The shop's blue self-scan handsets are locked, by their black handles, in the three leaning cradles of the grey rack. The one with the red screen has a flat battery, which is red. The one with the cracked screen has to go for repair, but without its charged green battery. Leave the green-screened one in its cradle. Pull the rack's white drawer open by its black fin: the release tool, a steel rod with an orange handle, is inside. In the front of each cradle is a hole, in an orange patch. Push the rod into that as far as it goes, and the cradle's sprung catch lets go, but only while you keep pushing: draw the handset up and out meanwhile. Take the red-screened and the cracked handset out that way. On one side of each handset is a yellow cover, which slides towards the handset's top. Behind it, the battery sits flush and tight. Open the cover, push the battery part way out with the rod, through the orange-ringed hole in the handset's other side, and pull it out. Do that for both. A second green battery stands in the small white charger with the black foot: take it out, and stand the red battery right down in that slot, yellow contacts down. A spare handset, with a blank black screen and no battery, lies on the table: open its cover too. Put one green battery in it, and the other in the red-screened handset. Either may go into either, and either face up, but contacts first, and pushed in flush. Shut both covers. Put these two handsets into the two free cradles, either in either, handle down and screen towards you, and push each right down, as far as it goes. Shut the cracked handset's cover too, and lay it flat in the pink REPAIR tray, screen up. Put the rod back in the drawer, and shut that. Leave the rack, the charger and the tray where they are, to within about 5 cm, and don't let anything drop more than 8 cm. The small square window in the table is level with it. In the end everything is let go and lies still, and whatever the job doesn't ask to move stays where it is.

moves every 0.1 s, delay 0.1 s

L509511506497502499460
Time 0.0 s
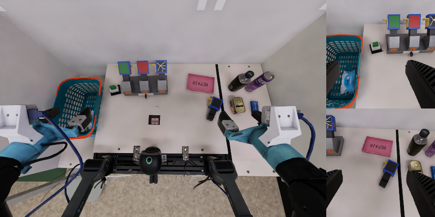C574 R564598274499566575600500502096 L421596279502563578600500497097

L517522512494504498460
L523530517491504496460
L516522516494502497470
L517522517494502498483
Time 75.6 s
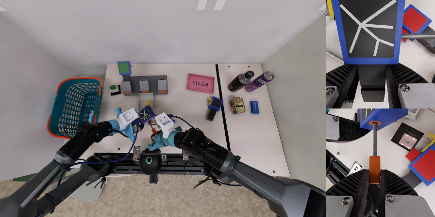C574 R489644260448584515578539549016 L469650279547582532550505414036

L504500497
L503500498
L503500498
hold
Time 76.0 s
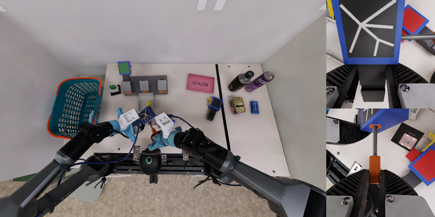C574 R489644260448584515578539549016 L470650278547582531549505413036

hold
hold
hold
R498499503500500501490
R496499505499501502490
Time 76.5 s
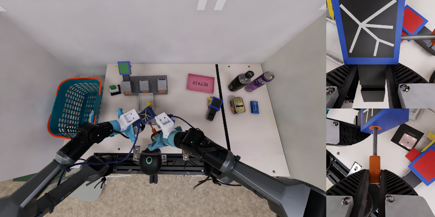C574 R489644260448584515578539548016 L470650278547582531549504413036

R495498507498502503490
R494498507498503503490
R495498507498502502490
R495499508
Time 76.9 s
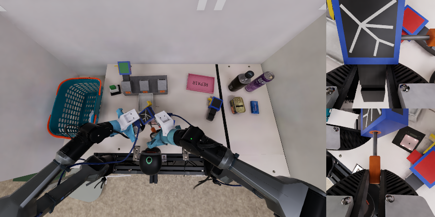C574 R488644262447583514578543546016 L470650278547582531549505413036

R496499508
R496500507
R496500507
R496500507
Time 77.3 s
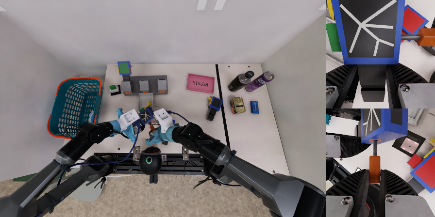C574 R486643264446583514578543545016 L470650278547582531549505413036

R497500506
R498500503
hold
hold
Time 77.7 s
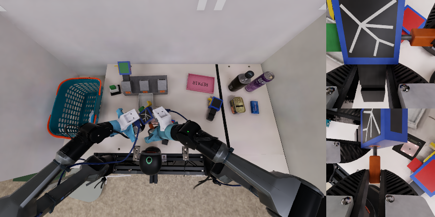C574 R485643266446583514578543545016 L470650278547582531549505413036

hold
R502500495
R504500491
R508501484
R512501479
R514502476
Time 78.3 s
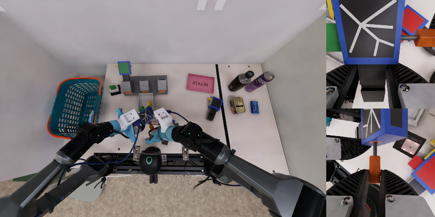C574 R486643263446583514578544544016 L470650278547582531549505413036

R515502476
R514502477 L485501502499493501490
R514502478 L470502503499485501490
R511501485 L459504503498479501490
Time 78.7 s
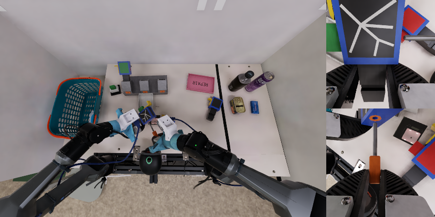C574 R490643256445583514578544544016 L469650279546582533552505414036

R508502491 L454508502496476502490
R500506509500503494490 L456509500495478502490
R494511523500506490490 L460508500495479502490
R492512528500507489490 L467506499496483502490
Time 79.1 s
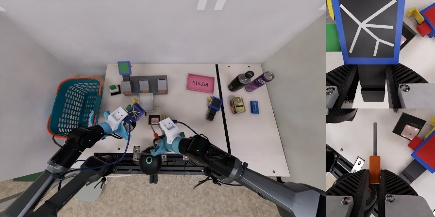C574 R491644255447584515580543543016 L455651281536584541571504429036

R491514531501508488490 L468506499495484502490
R491514534501509487490 L467506499495483503490
R493513532501509488490 L470506499495485502490
R492513533502510488490 L469506499494484502490
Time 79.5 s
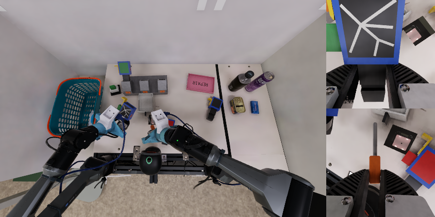C574 R486648266459589519588533536016 L446651281526586544582503443036

R491513535504511489490 L468506499494484502490
R492512532504510490490 L470505499495485502490
R492512533505510490490 L470504500495485502490
R491513535505510490490 L469503501494484502490
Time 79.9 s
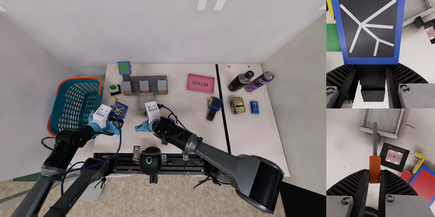C574 R481652278471592526594522526016 L436653281518589543591502458036

R492511532505510491490 L471502501494485502490
R491511533507510491490 L470504501493485502490
R492510532507510492490 L471505500492486502490
R493509530507510493490 L473505499493487501490
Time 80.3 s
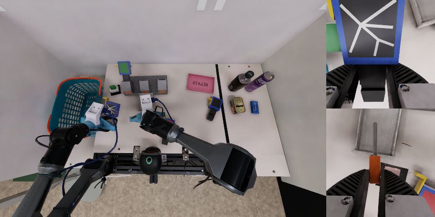C574 R477657291483592535598512515016 L426653283508591540597502475036

R497506520506507495490 L480504499494490501490
R499506515505506495490 L488504498496494501490
R499507512504505494490 L494503498497497501490
R499507511504505494490 L496503498
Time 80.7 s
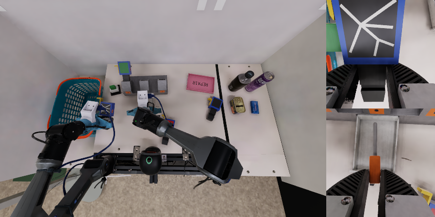C574 R474659298489591541599508509016 L422654283505593538598502482036

R500507509504504495490 L497503498
R501505508504504495490 L497503498
R501504507503504496490 L497502498
R502503506503503496490 L498501499
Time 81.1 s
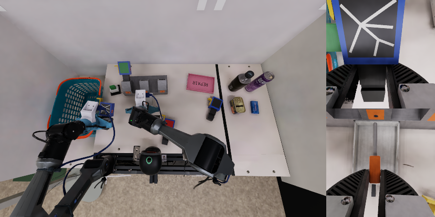C574 R473662301494590543600504505016 L422654282504593536598502483036

R502503506503503496490
R502502505503503496490
R502501503502502496490
R504499501502501497490
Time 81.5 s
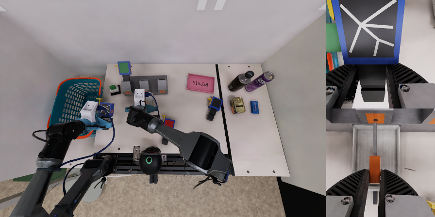C574 R472664303497589545600502502016 L421654282504593536599502483036

R504498499501501497490
R504498499
R504498499
R504498499
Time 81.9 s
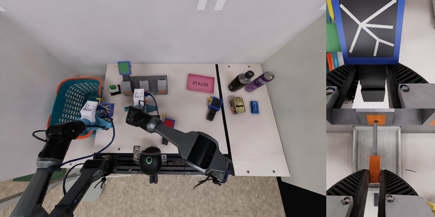C574 R472664304497589546600502502016 L421654282504593536599502483036

R504499499
R503499500
hold
hold
